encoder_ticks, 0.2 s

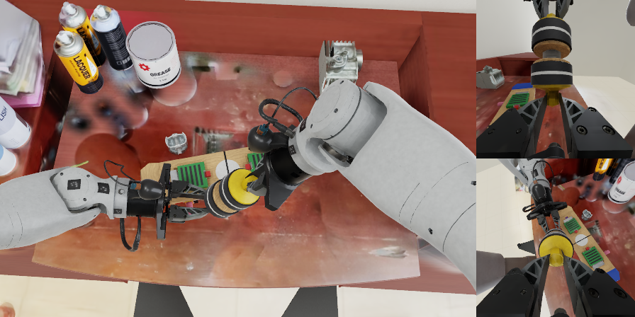R joints -109 74 112 -110 114 20 50, 347 -20 263, -3 48 -87, 96 -23 -17, 22. L joints 156 33 -115 -107 -81 -36 -38, 341 51 147, 5 -98 -21, -100 -6 1, 22. Camera 103 -12 972, 38 2 -93, 6 -100 0
813,2886,3318,801,3347,2273,2614,22,3827,2418,736,825,1130,1636,1615,22

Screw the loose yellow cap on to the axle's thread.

811,2877,3323,799,3302,2231,2623,43,3827,2418,736,825,1130,1636,1615,0
